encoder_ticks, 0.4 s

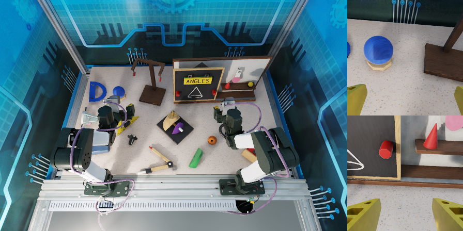R joints 11 87 20 48 10 0, 376 -255 104, 94 3 -35, 5 -100 6, 54. L joints 0 91 23 47 6 -6, 393 269 107, 93 -15 -35, -11 -98 14, 93. Camera -158 -4 961, 50 0 -87, -1 -100 -1
2173,3043,2272,2589,2160,2044,54,2047,3080,2309,2587,2115,1974,93

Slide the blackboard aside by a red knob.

2265,2999,2276,2601,2243,2097,43,2047,3080,2309,2587,2115,1974,93
